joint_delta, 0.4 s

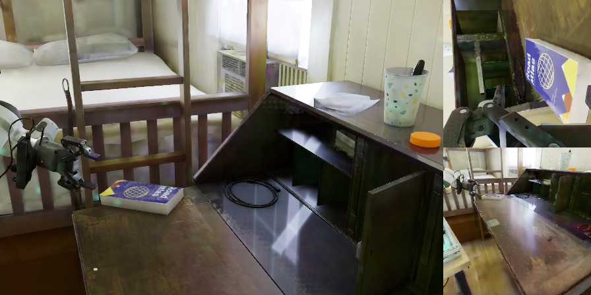R joints 85 49 -26 -102 -48 100 56, 444 338 69, 60 -77 -24, -13 20 -97, 88. Camera 93 -718 543, 54 76 -35, 82 -58 0

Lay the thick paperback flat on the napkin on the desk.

R477690506706521397471500
